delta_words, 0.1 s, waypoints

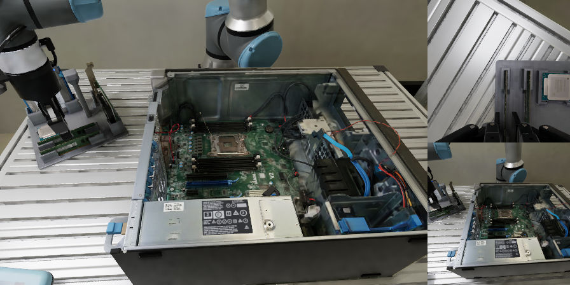R -339 418 427, 0 100 0, -55 0 83, 19. Camera 485, 1 72 69, 100 -1 0

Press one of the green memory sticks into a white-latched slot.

R left 1 down 7 away 1 tipaway 0 open 1
